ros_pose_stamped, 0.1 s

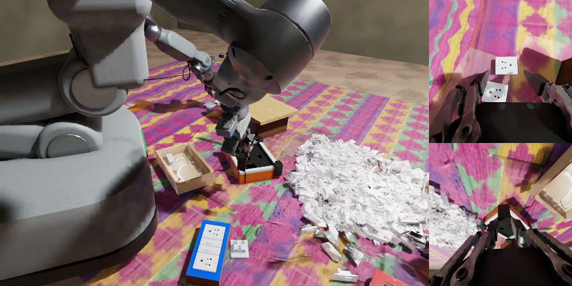R 337 -83 140, 26 26 -93, -71 71 0, 28. L 507 631 55, 44 38 -81, 65 -76 0, 73. Camera -5 -793 663, 28 81 -51, 95 -32 0
right_pose: {position: {x: 0.3369, y: -0.0828, z: 0.1398}, orientation: {x: -0.376, y: 0.907, z: 0.073, w: 0.176}}
right_gripper: {position: 0.0281}
left_pose: {position: {x: 0.5070, y: 0.6308, z: 0.0547}, orientation: {x: -0.892, y: -0.331, z: -0.288, w: 0.108}}
left_gripper: {position: 0.0733}

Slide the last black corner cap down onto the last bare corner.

right_pose: {position: {x: 0.3440, y: -0.0772, z: 0.1417}, orientation: {x: -0.447, y: 0.874, z: 0.086, w: 0.170}}
right_gripper: {position: 0.0000}
left_pose: {position: {x: 0.5070, y: 0.6308, z: 0.0548}, orientation: {x: -0.893, y: -0.330, z: -0.287, w: 0.107}}
left_gripper: {position: 0.0735}
